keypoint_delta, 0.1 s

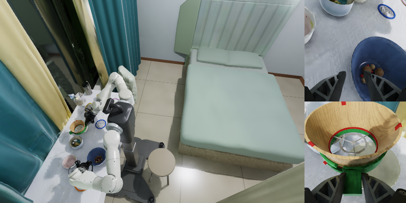R -665 1413 849, -59 69 -42, -57 1 82, 24. L -562 1414 461, -9 74 66, 81 -33 48, 29. Camera 1519, 0 78 63, 100 0 0

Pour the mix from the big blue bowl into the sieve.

R495492489489499514515498474 L500500500504499502497502498
